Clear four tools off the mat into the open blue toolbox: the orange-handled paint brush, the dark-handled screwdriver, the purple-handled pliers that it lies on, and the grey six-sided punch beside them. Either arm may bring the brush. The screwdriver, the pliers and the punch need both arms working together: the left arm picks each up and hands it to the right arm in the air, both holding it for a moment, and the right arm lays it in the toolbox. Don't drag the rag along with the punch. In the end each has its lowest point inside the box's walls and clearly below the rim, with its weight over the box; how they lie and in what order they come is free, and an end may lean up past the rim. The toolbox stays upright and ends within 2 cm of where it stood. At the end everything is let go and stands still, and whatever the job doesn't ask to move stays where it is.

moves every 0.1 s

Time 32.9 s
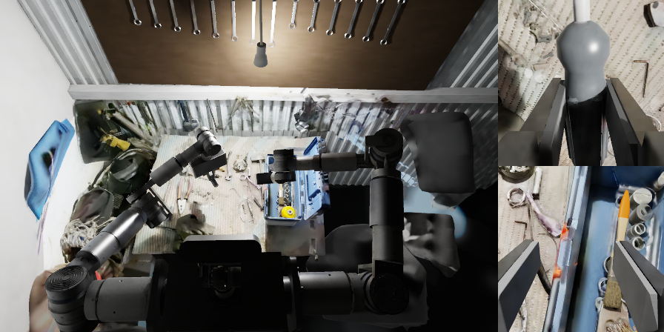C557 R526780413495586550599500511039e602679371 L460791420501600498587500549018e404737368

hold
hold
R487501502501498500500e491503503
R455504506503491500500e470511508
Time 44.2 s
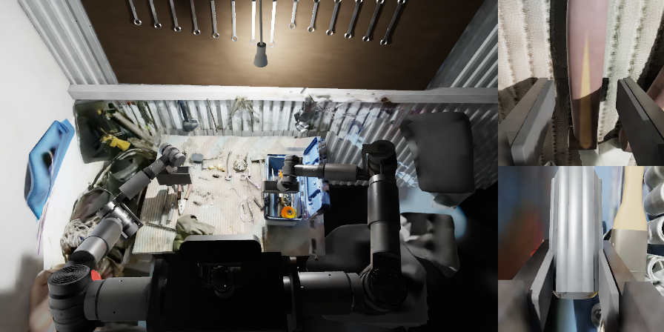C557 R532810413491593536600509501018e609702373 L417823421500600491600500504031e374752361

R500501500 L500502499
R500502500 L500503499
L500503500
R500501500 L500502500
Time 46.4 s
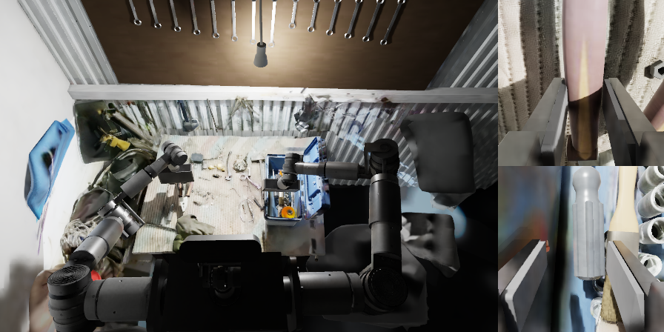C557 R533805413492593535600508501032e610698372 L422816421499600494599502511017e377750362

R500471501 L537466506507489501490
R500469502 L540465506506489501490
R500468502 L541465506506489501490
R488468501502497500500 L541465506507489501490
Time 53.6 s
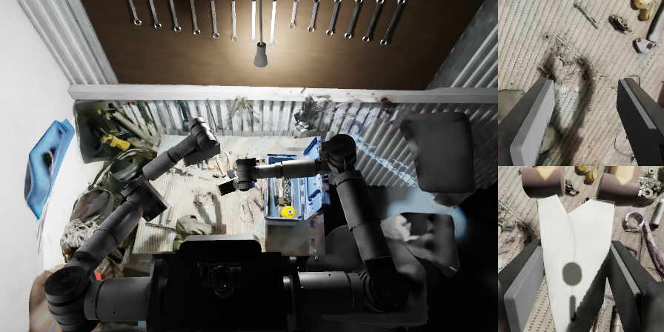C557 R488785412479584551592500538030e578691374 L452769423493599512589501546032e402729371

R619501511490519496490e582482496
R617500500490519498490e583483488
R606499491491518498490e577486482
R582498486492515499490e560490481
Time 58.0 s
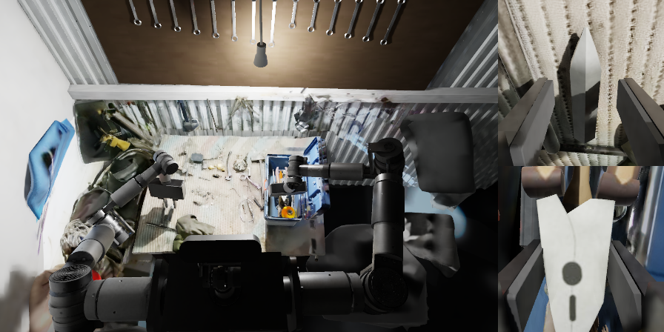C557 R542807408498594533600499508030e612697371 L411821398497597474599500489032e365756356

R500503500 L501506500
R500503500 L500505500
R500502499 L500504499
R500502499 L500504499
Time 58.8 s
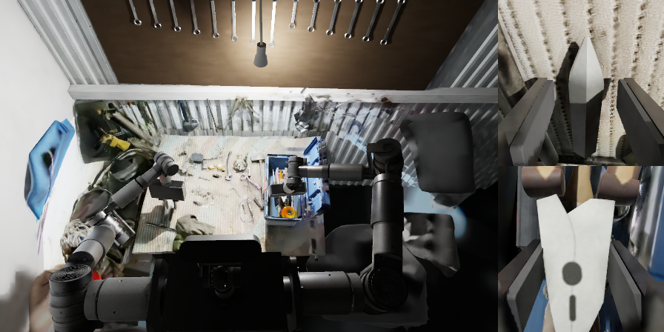C557 R542809408498594533600499508030e612698371 L411823398497597474599500490032e365758355

R500501500 L500503500
R500501500 L500503500
R500502500 L500503500
L500502499
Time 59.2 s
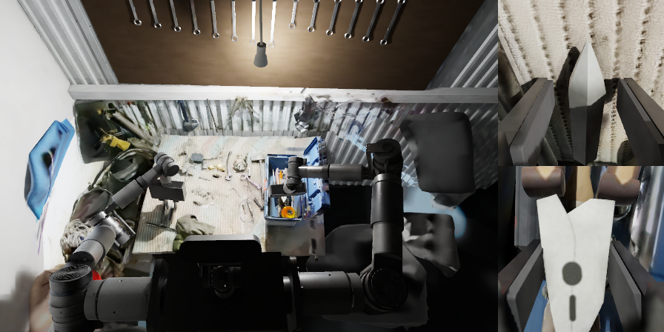C557 R542809408498594533600499508030e612698372 L411824398497597474599500490032e366758355

R500501500 L501502499
R500501500 L501503500
R500502500 L500503500
L500502500
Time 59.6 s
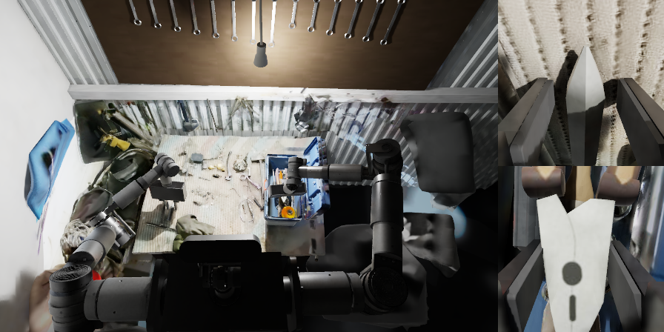C557 R542810408498594533600499508030e612698372 L411825398497597474599500490032e366758355

R500502500 L500502500
hold
hold
Le502504497
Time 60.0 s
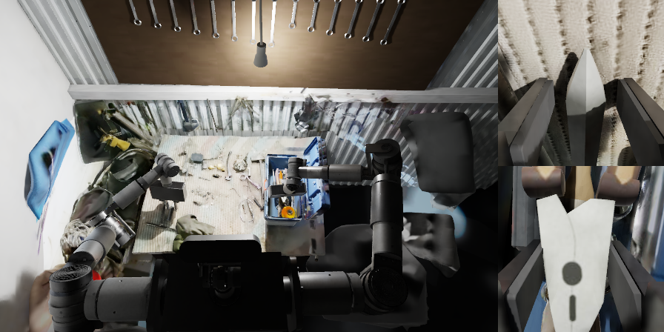C557 R542810408498594533600499508030e612699372 L411826398497597474599500489032e366758355

Le502504497
hold
hold
hold
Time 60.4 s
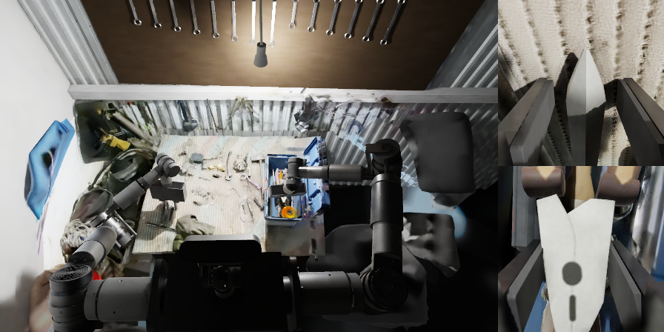C557 R542810408498594533600499508030e612699372 L411826398497597474599500489032e367759354

R500500499500500500516 L499500500500500499468
R500500499500500500516 L499501500500500499468
R500500500500500500510 L500501500500500500484
L500500500500500500484
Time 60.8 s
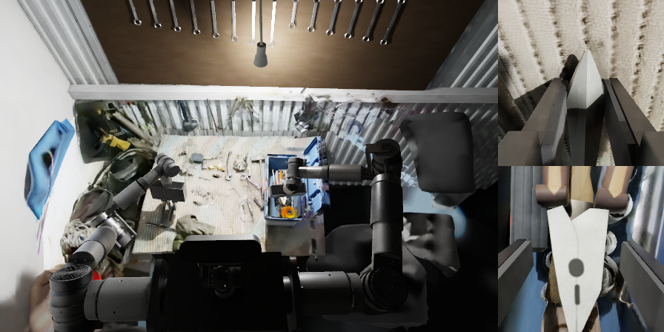C557 R542810408498594534600499508046e612699372 L412826398498597474599499488017e367759354

L500500500500500500484
hold
R500496500 L499492500
R500492500 L499485500
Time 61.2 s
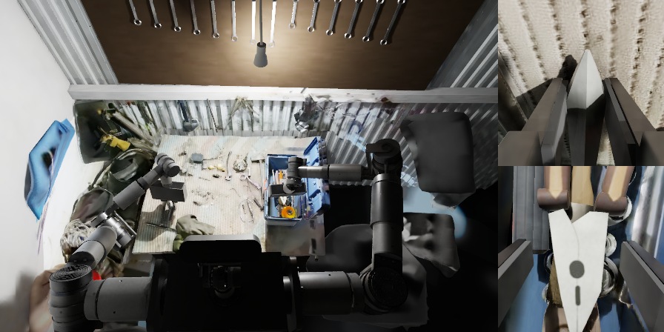C557 R542809409498594534600499508046e612698371 L412824397497596474599500489017e367759355

R500487501 L506479504501497500490
R500483501 L514473508503495500490
R500478501 L527471515505491500490
R500474501 L538472521506487501490
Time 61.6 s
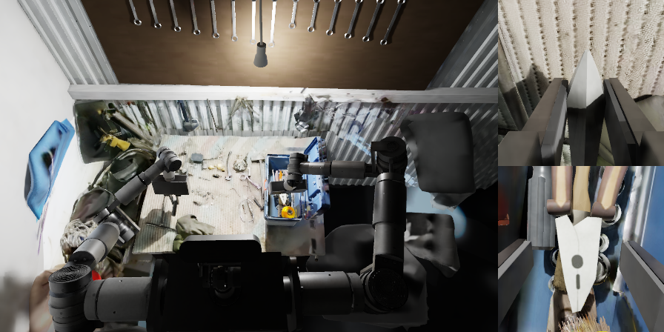C557 R542802409498594533600499508046e613693371 L419814402499598478600502501017e372755358

R500471501 L543471522506486501490
R500471501 L544471521506487500490
R491470502502498501500 L544470522507487500490
R483471502503496501500 L543470521507486500490
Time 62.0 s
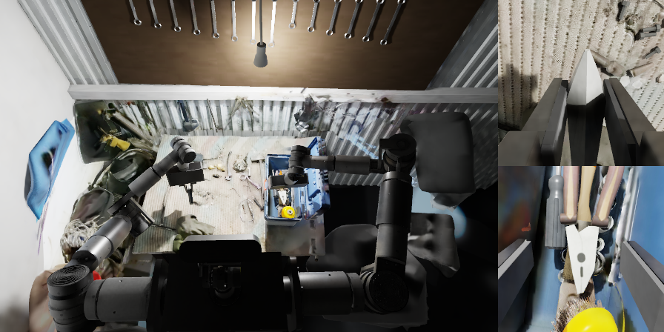C557 R541791409497594534600500508046e614687369 L434804410500599486598503521017e384750363

R469471501505493501500 L544470521506486500490
R457471502507490502500 L544470521506487500490
R459475500506491502500 L538474518505489500490
R466479500505493502500 L532477515505491500490e523472508
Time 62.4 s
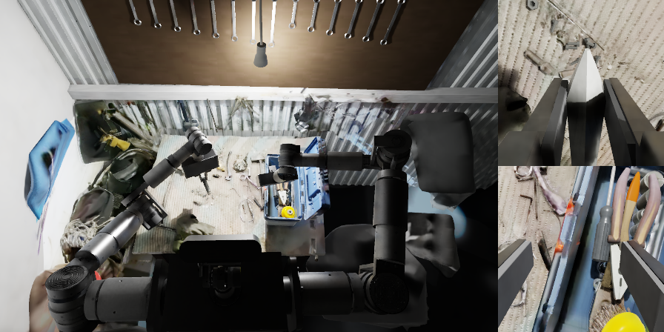C557 R526780409491591541598501520046e607681370 L451793419502600494591501541017e399741367

R475485500504494501500 L523483510503493501490e515477507
R482489500503496501500 L514487509503495501490
R490494499 L509493505
R497499499 L503497501
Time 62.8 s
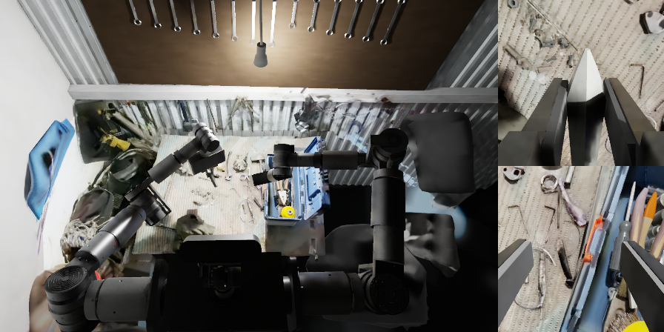C557 R518775409487589544597501526046e602679371 L458788422501600498587500549017e404734369

L500499500
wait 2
R490502503501498500500e491502502
R462506508504494500500e469508508
R430512510507490501500e443516512
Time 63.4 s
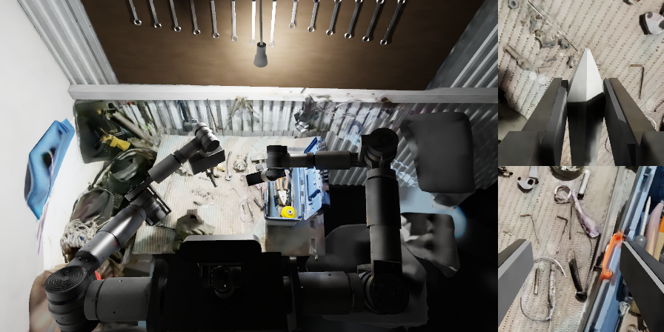C557 R507776412484587547595501531046e594681372 L458788422501600499587500549017e404734369

R406515504509487502500e426522510
R398515493509486502500e421525504
R408512484507488503500e430522497
R440508484504492502500e456514496
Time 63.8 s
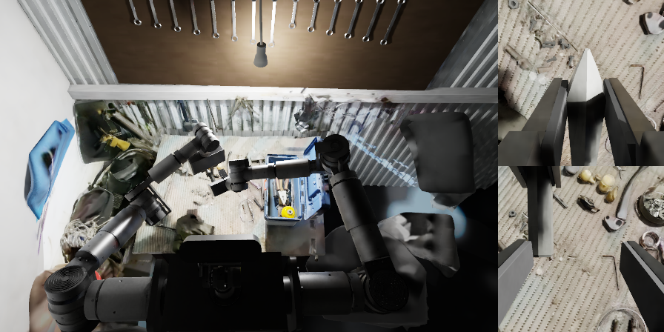C557 R473781410473580554589500546046e568689373 L458788422501600499587500549017e404734369

R475504491501496500500e481506497
R495502497
hold
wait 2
L501496497
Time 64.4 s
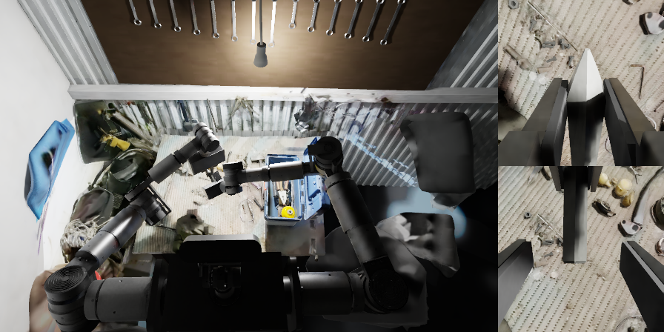C557 R467782408470579554587499549046e563691373 L458788422501600499587500549017e404734369

L503491495
L505485492
L507480490499501500490
L507483492e501489503
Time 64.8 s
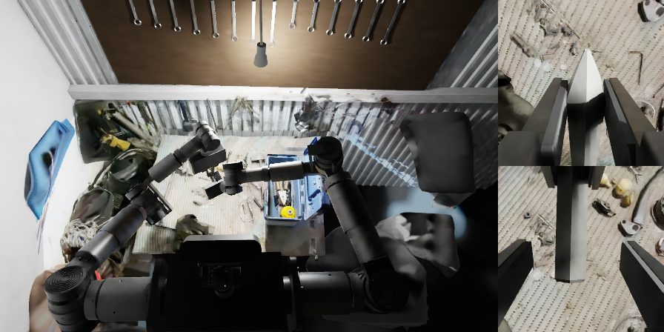C557 R467782408470579554587499549046e563691373 L460781419501600498587500549017e405732370

L506486494e499490503
L501493498
hold
hold
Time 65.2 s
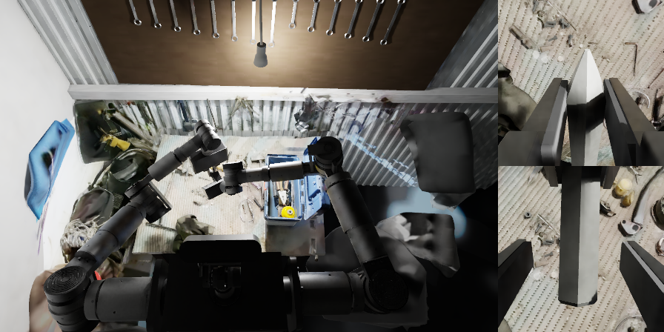C557 R467782408470579554587499549046e563691373 L462779418502600498588500548017e405730370

hold
R500500500500500500460
R500500500500500500460
R499500500500500500474
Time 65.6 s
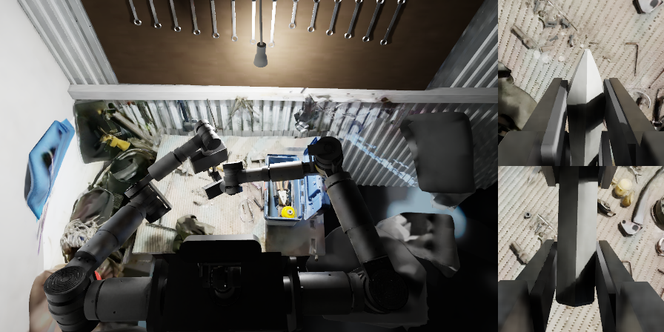C557 R467782408470579554587499549017e563691373 L461779417501600498588500548017e405730370

R500500500500500500484
R500500500500500500484
R500500500500500500484
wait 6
L500500500500500500524
L500500500500500500524
L500500500500500500513
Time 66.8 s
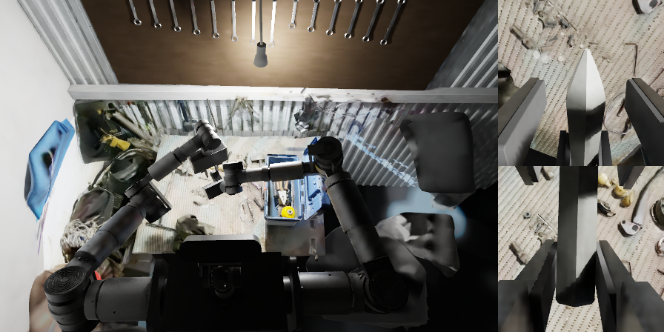C557 R467782408471579554587499549017e563691373 L461779418501600498588500548040e405730370

hold
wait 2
L499496501
L497491501
L495483503
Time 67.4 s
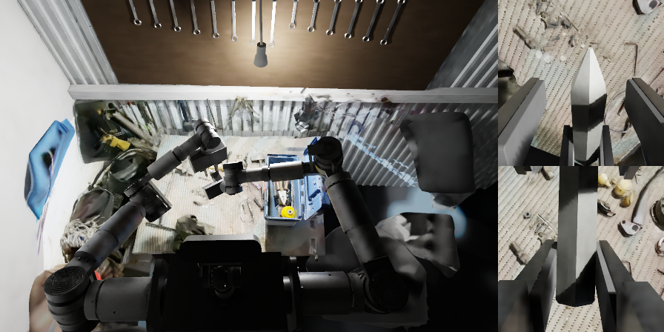C557 R467782408471579554587499549017e563691373 L461777418501600498588500548040e405729371

L494479504
L495482504
L496486503
L498493502
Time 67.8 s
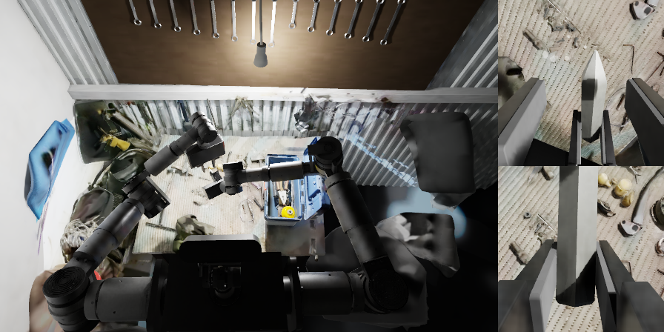C557 R467782408471579554587499549017e563691373 L459769419501600498587500548040e404724372

L500498501
hold
hold
R509501500499502500490e506499501
R534504499495507500490e524495504
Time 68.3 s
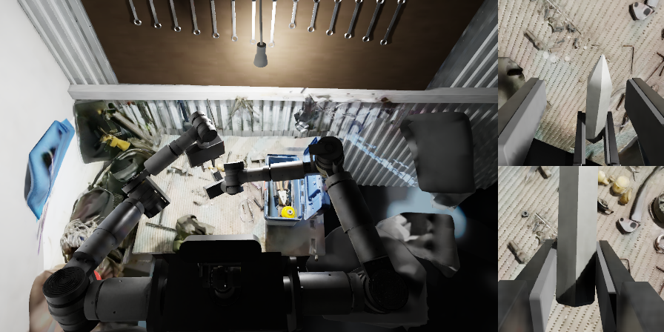C557 R468782408471579553588500548017e564691373 L459769419501600498587500549040e404724372

R565507495490514500490e546491505
R588507489487519501490e563487503
R602505482485522500490e575485498
R601503474485522500490e575487492
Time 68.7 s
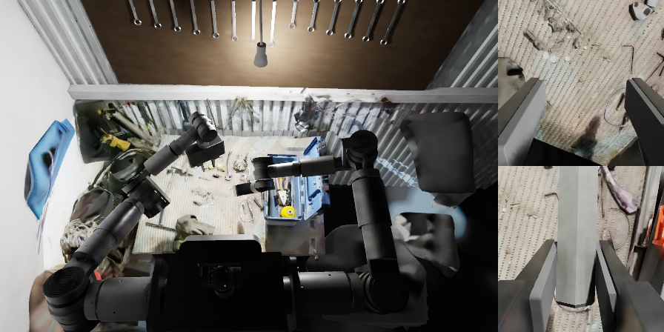C557 R506785400485590541598508519017e590686374 L459769419501600498587500549040e404724372

R590501468487520500490e570489487
R571500470490516500490e555492486
R542499480494510500490e534495490
R517499494498504500490e513498495
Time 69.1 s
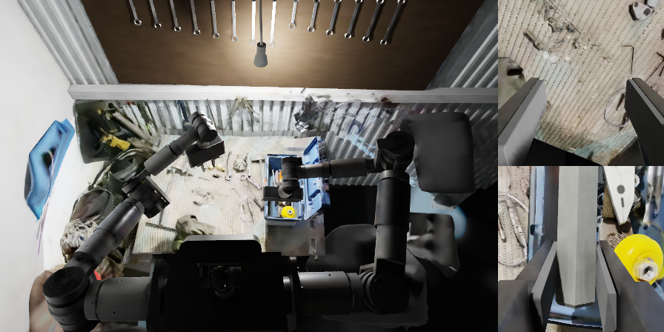C557 R531786390493595531600508498017e610683370 L459769419501600498587500549040e404724372

R503499499
hold
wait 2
R500522502499500500490e497514504
R500564502496500500490e492542510
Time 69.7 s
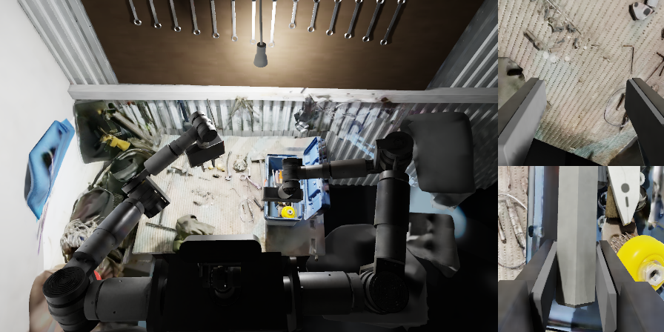C557 R531788391492595531600509498017e611684370 L459769419501600498587500548040e404724372

R501574496494500500490e491548510
R502542492496500499490e495527505
R501511496
hold
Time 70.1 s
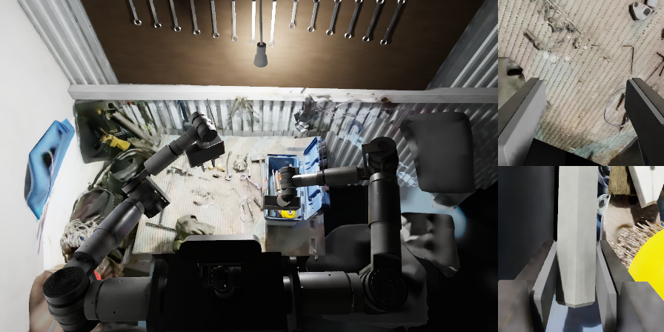C557 R532808390493596526600508498017e608697373 L459769419501600498587500548040e404724372

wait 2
R499501500
R499503500
R500504500
R500504500
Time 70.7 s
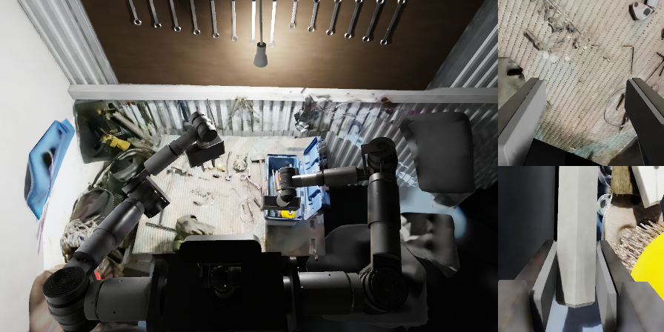C557 R532808390493596526600508498017e608697373 L459769419501600498587500548040e404724372

R500503500
R500503500
R500502500
R500502500
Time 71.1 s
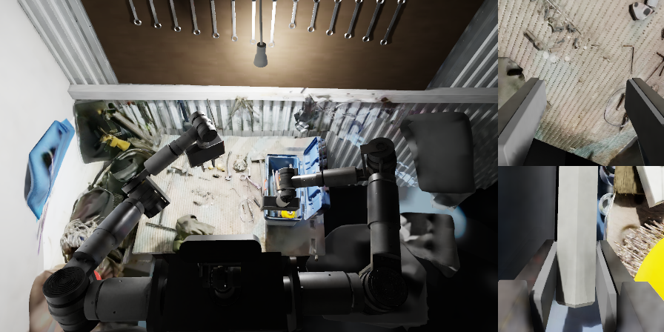C557 R531809390493596526600508498017e608698373 L459769419501600498587500548040e404724372

R500503501
R500503500
R500502500
R500502500
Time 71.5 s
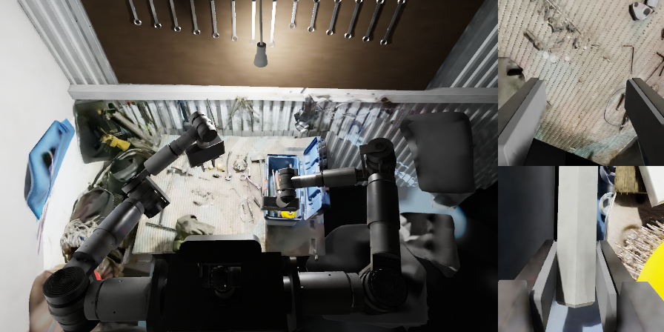C557 R531810390493596526600508498017e607699373 L459769419501600498587500548040e404724372

R500503500
R500503500
R500503500
R500502500
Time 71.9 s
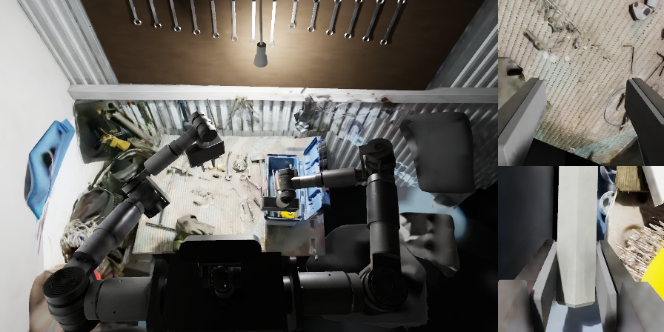C557 R531811390493596526600508498017e607700373 L459769419501600498587500548040e404724372

hold
hold
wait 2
R499501500500500500514
R500500500500500500513
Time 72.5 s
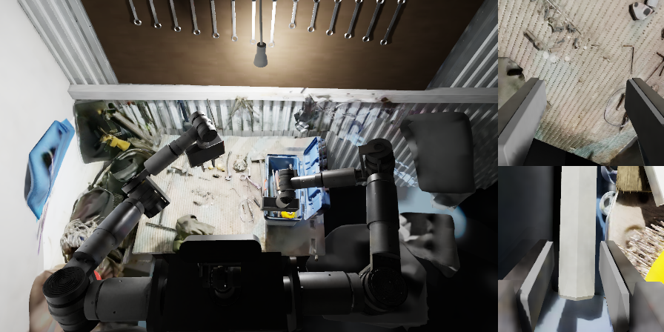C557 R531811390493596526600508498027e607700373 L459769419501600498587500548040e404724372

R500500500500500500505
hold
hold
hold
R500493500
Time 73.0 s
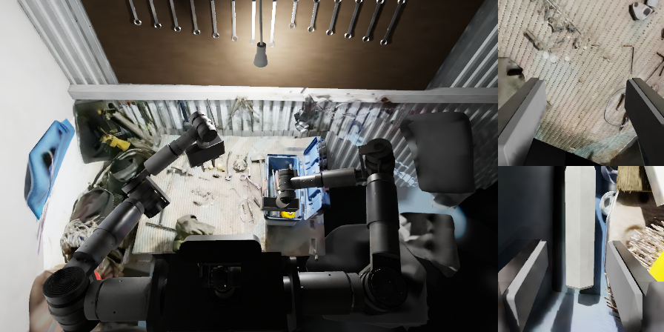C557 R531811390493596526600508498031e607699373 L459769419501600498587500548040e404724372

R500487500
R500477501
R500470501
R499461502
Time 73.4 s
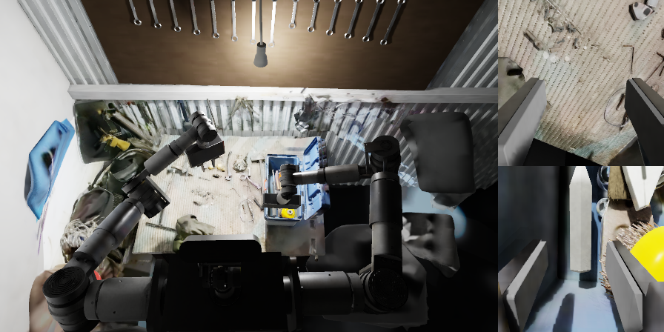C557 R532803390493596526600508497031e608694372 L459769419501600498587500548040e404724372

R499454502
R494460502
R489468502
R488478500
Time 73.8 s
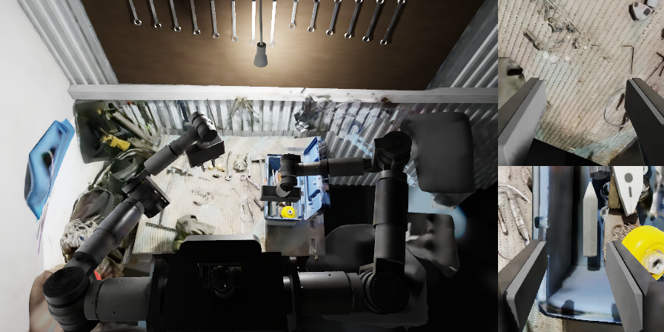C557 R529786389493596526600508497031e609684370 L459769419501600498587500548040e404724372

R489485499
R493492499
R498498500
hold
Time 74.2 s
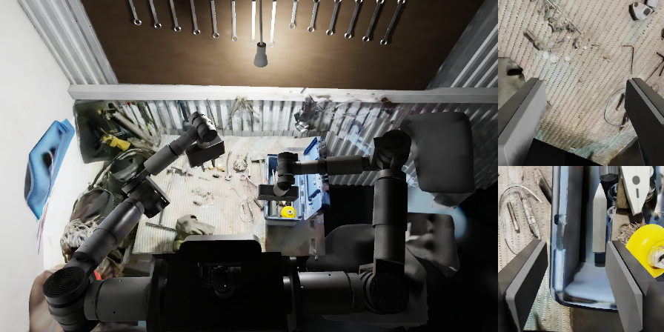C557 R527784389493596526600508498031e607682370 L459769419501600498587500548040e404724372

hold
hold
hold
hold
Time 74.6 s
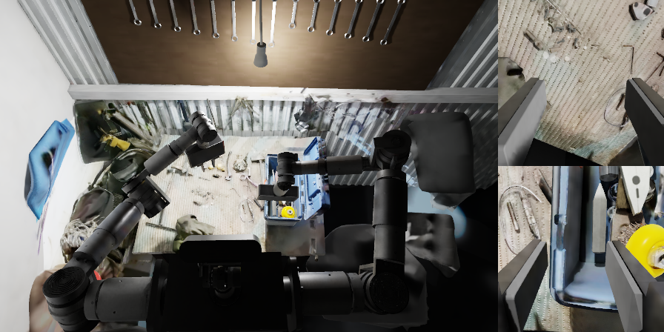C557 R527784389493596526600508498031e607682370 L459769419501600498587500548040e404724372

hold
hold
hold
hold
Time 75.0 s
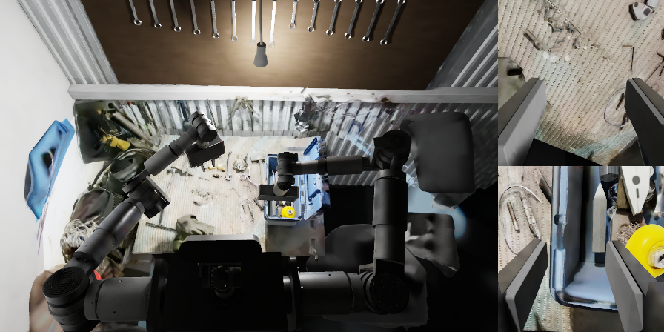C557 R527784389493596526600508498031e607682370 L459769419501600498587500548040e404724372

hold
hold
hold
hold
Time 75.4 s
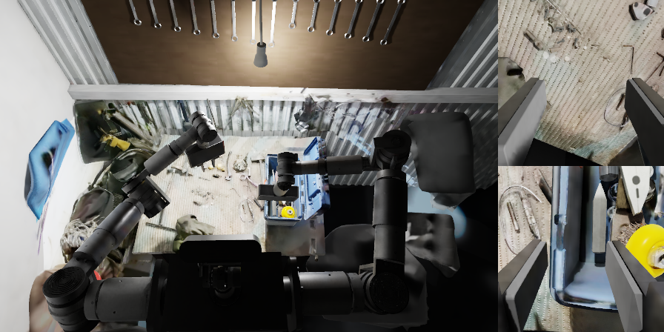C557 R527784389493596526600508498031e607682370 L459769419501600498587500548040e404724372

done
